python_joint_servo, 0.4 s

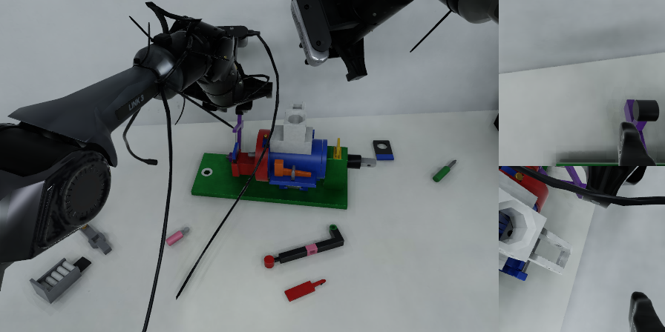R joints 20 128 -125 19 56 -103, 538 -54 220, 48 45 -76, 74 26 62, 19. L joints -24 136 -121 10 44 -23, 559 68 111, 58 -9 -81, -13 -99 1, 28. Camera -12 20 547, 69 4 -72, 0 -100 -5
right.servo_j([0.343, 2.228, -2.188, 0.327, 0.972, -1.790])
right.gripper.move(0.019)
left.servo_j([-0.420, 2.378, -2.106, 0.181, 0.775, -0.395])
left.gripper.move(0.028)

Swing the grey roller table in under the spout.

right.gripper.move(0.020)
left.servo_j([-0.392, 2.246, -1.937, 0.210, 0.789, -0.499])
left.gripper.move(0.029)
